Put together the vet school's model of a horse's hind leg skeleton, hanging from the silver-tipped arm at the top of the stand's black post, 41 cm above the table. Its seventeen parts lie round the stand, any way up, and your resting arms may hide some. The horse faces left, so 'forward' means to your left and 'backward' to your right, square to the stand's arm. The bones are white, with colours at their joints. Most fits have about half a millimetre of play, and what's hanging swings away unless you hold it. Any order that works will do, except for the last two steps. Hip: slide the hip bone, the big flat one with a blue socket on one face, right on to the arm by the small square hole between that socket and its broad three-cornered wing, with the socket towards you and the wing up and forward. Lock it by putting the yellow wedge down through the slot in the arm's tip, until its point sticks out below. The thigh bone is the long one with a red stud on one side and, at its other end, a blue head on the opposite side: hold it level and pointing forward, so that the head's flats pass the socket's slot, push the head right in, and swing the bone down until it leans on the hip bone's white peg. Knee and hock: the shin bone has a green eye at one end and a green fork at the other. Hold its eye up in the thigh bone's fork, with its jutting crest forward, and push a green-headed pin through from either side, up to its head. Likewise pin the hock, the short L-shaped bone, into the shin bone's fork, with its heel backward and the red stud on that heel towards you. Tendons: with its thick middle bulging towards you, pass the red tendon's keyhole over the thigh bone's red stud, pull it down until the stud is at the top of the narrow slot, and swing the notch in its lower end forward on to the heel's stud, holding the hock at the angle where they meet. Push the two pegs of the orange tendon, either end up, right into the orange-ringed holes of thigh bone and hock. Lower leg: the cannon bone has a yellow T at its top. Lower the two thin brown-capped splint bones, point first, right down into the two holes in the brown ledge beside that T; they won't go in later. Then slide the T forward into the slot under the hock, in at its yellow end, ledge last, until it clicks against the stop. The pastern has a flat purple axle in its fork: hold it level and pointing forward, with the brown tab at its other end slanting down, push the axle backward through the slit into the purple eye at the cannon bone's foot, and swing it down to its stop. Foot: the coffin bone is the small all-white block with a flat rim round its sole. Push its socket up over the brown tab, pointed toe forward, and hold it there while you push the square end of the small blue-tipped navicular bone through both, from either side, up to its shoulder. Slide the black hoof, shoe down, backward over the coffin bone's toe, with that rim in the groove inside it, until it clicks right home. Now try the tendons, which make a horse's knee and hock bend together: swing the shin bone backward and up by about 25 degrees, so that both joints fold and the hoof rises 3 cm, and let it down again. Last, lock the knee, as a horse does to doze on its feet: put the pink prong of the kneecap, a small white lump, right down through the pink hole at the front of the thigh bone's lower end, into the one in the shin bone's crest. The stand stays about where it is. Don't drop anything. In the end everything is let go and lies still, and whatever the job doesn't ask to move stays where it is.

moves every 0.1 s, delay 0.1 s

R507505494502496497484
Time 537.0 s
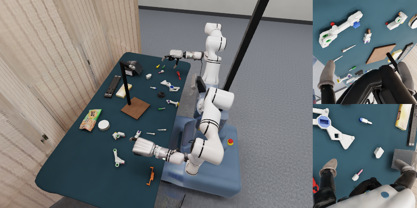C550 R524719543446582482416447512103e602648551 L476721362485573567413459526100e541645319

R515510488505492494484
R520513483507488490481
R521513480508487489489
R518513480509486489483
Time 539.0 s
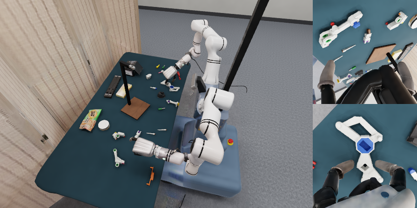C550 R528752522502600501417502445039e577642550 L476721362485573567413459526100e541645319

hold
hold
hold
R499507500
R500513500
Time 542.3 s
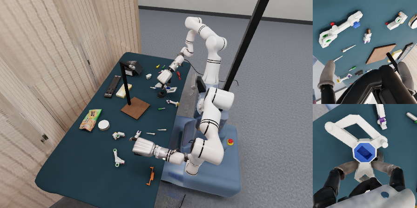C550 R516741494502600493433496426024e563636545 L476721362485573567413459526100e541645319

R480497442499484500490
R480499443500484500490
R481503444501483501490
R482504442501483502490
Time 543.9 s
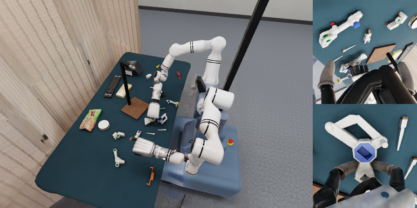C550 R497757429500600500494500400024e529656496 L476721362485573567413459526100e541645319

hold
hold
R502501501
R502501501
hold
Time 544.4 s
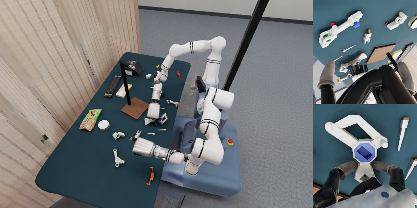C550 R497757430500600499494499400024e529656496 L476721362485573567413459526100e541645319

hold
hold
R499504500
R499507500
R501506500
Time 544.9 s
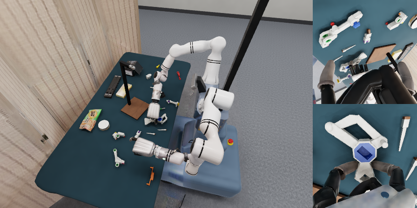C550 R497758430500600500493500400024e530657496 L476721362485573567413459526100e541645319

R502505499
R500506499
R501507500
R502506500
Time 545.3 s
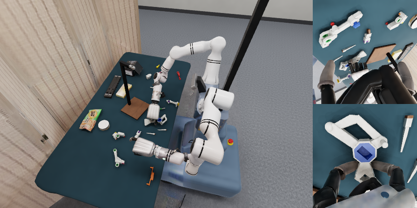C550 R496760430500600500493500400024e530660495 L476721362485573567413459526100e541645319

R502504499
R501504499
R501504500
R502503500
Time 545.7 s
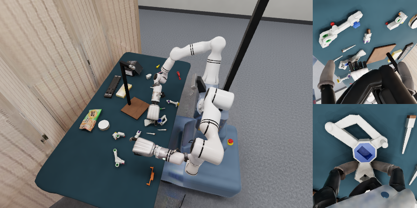C550 R496762430500600500493500400024e531662494 L476721362485573567413459526100e541645319

R502501500
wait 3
R501501499499500500515
R501501499499500500515
R501501500500500500514
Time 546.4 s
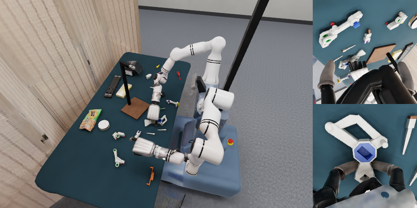C550 R497762430500600499493499400025e531662494 L476721362485573567413459526100e541645319

hold
hold
hold
R499493500
R499487500
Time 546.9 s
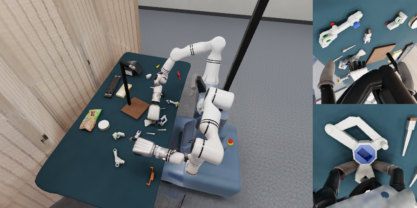C550 R497762430500600499494499400025e531661494 L476721362485573567413459526100e541645319

R497475500
R497468500
R496477499
R497491499
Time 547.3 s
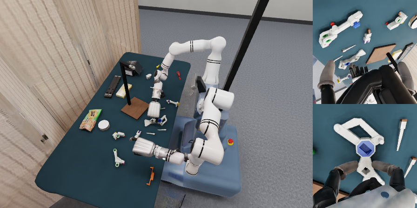C550 R497754430500600499494499400026e529654497 L476721362485573567413459526100e541645319

hold
hold
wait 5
R504494513498505501500
R508489525496510502500
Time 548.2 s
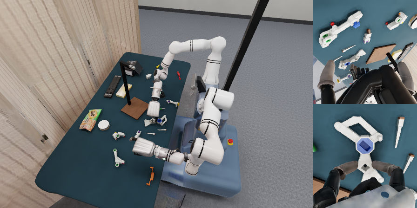C550 R497752430499600499493498400026e530652500 L476721362485573567413459526100e541645319

R510485540494516501500
R511482544493518501500
R512482547493520501500
R513482547493520501500
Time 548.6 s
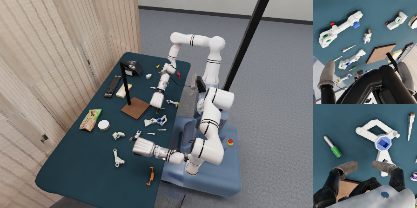C550 R502745445493599491475490404026e538649521 L476721362485573567413459526100e541645319

R514483547493519501500
R513482547493519502500
R513481546492519502500
R513482547492518502500
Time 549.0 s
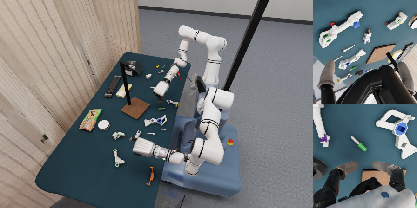C550 R507738463486598484452480415026e556649540 L476721362485573567413459526100e541645319

R514482547493518503500
R516482546494518503500
R516482545493518502500
R515483546493517503500
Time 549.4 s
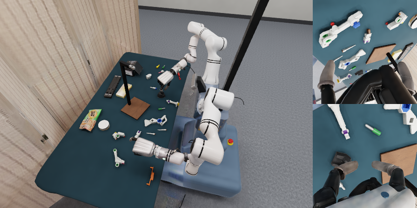C550 R512730481478595479434469432026e573646549 L476721362485573567413459526100e541645319

R515482545494517503500
R515482545494517503500
R515482545493517503500
R516483546493517503500
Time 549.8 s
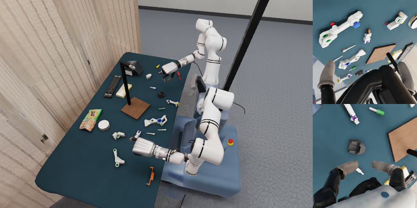C550 R518722499468592476421460453026e587643552 L476721362485573567413459526100e541645319

R516482545494517503500
R516482545494518503500
R515482545494518503500
R516482546494518503500
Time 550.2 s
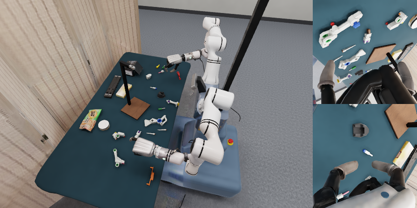C550 R523714517458588476415453477026e598639551 L476721362485573567413459526100e541645319

R516482546494517503500
R515482546494517503500
R512486537495514503500
R509489528497511502500
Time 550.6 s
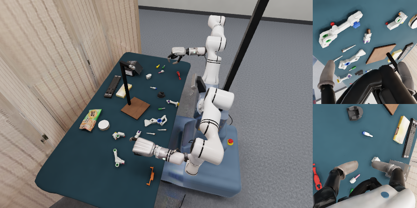C550 R529707534449584479414448502026e606635550 L476721362485573567413459526100e541645319

R506493518498507501500
R505495512498505501500
R503498506
R502500503
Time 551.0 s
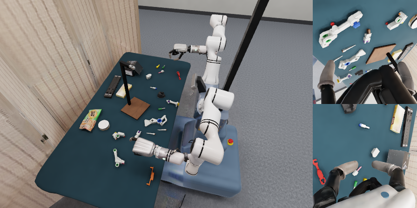C550 R531704541446582482416447511026e608634549 L476721362485573567413459526100e541645319

hold
hold
L508503509497505501492
L515506518495510501492
L522507527493515501489
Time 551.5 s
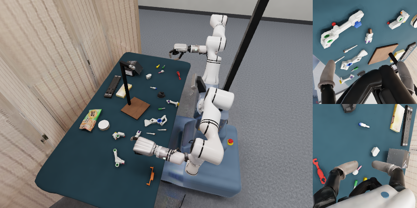C550 R531704541446582482416447512026e608634549 L478722364488574566414459531096e540645319

L524506531491517502493
L524504534491518502489
L523503534492518502493
L521502534491518502490
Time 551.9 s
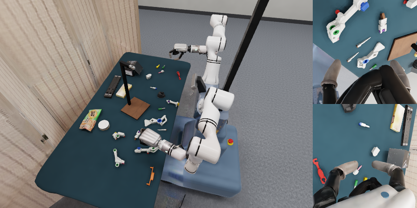C550 R531704541446582482416447512026e608634549 L487724376500582557426462555081e537644320

L519503534491518502493
L516502535491518502489
L514503535491518502493
L511504536491518502490
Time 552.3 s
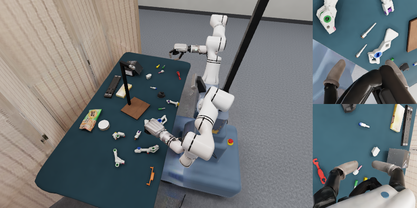C550 R531704541446582482416447512026e608634549 L494726388509588546441467574067e533641323

L509506536491518502493
L506508537491518502490
L504509539491518503494
L502513540491518503490
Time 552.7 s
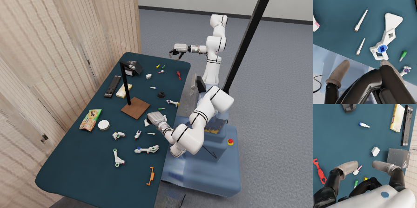C550 R531704541446582482416447512026e608634549 L497729404516594529465478591049e523638330

L501516541491518502493
L498522540490518502500
L497525541490518502500
L497526536492516502500
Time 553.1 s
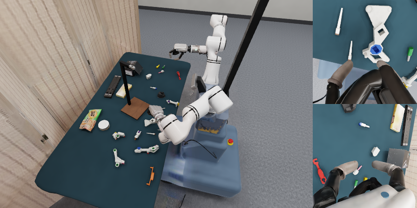C550 R531704541446582482416447512026e608634549 L497736419518598511490490599039e512640342

L497525532493515503500
L500523518496509502500
L502521507499503501500
L502519500
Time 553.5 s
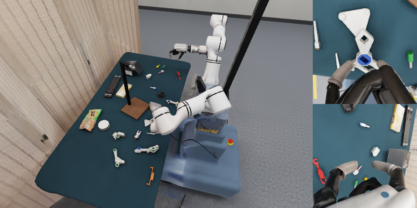C550 R531704541446582482416447512026e608634549 L496746429516599501505498600039e505645354

L502516500
L502511500
L501508500
L500504500
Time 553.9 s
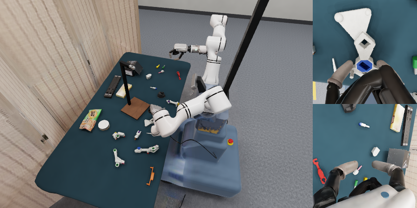C550 R531704541446582482416447512026e608634549 L497751429517599501505498600039e506650354

hold
hold
hold
L501506499
L501513500
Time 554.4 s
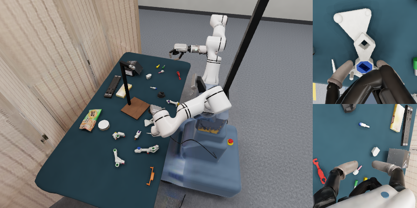C550 R531704541446582482416447512026e608634549 L497752429516599501505498600039e506652355

L501516500
L501516500
L502515500
L504515500
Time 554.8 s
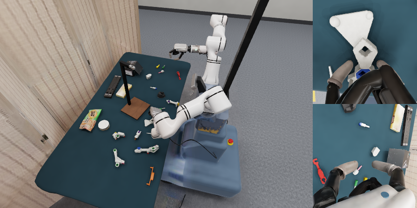C550 R531704541446582482416447512026e608634549 L497758429516599501505498600039e506657356

L503509501500501500490
L501503500500501500490
hold
hold
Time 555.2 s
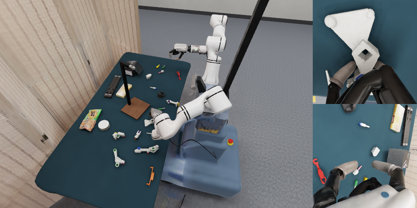C550 R531704541446582482416447512026e608634549 L498761429517599501506498600029e507660357

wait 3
L500501500
L500502500
L501502500500500500473
L501501500500500500473
L500501500500500499483
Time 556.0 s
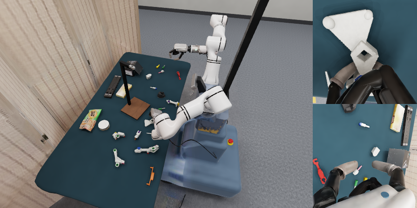C550 R531704541446582482416447512026e608634549 L498762429516599501506498600023e507660357

L500501500500500499483
L500501500500500500483
L501495500
L501489499
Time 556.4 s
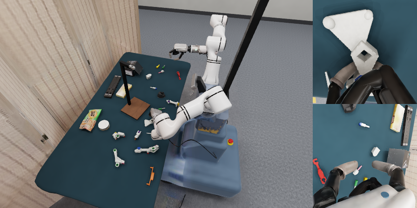C550 R531704541446582482416447512026e608634549 L498762429517599501506498600023e507659357

L499471500
L497457501
L496469502
L497489501
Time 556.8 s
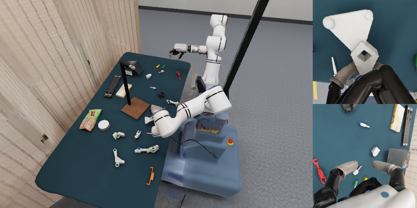C550 R531704541446582482416447512026e608634549 L498751429517599501506498600023e506651354

hold
L500498501
L499498501
L499498501
